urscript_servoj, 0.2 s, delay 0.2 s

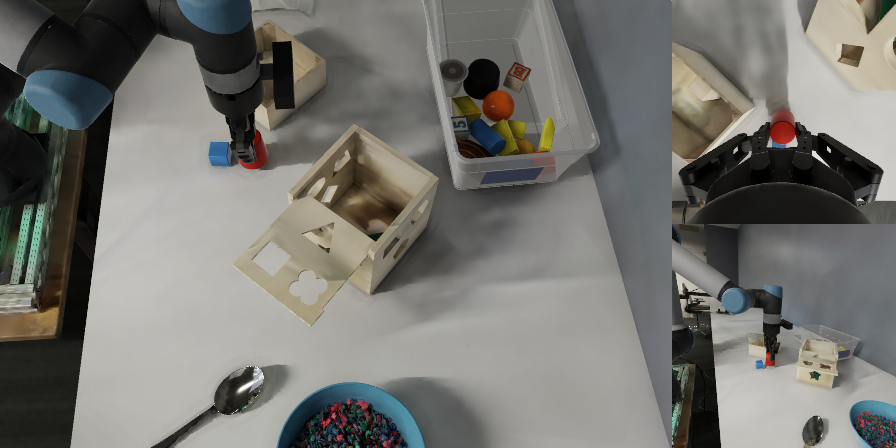R joints -206 -92 123 -121 -90 -26, 439 -63 59, 0 0 -100, 0 -100 0, 39. Camera 542 -604 841, 2 45 -89, 100 -6 -1
servoj([-3.5917, -1.6002, 2.1457, -2.1170, -1.5705, -0.4519])
rq_move(138)

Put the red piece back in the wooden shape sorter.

servoj([-3.5916, -1.6480, 2.0863, -2.0120, -1.5706, -0.4518])
rq_move(255)
